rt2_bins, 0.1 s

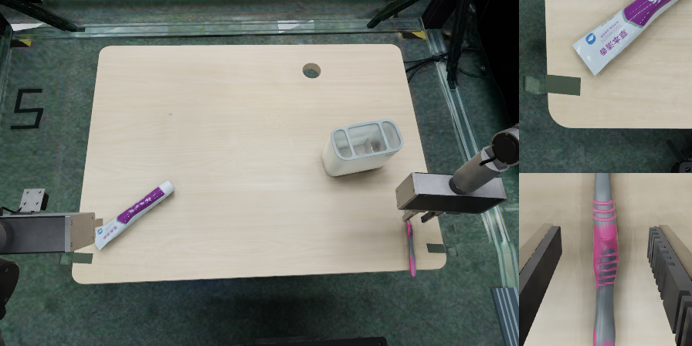R 417 -251 44, -9 2 -100, -9 -100 -1, 34. L 395 406 209, 30 1 -95, -1 -100 -1, 92. Camera 246 129 807, 35 -6 -93, -5 -100 4

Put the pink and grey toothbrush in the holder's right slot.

0 128 128 124 128 128 128 172 128 128 128 128 128 128 0
